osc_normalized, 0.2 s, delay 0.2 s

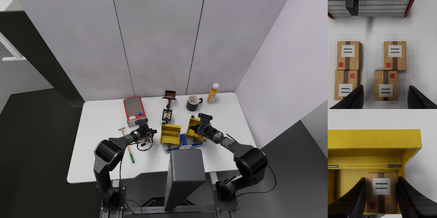R 325 -218 133, 43 -15 -89, -34 -94 0, 35. L 339 133 66, 35 8 -93, 22 -97 0, 50. Camera -127 34 1072, 55 -3 -84, -5 -100 0

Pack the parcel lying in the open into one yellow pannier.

[-0.003, -0.004, -0.102, 0.007, -0.008, 0.012, 0.37, 0.000, 0.000, 0.000, 0.000, 0.000, 0.000, -0.01]
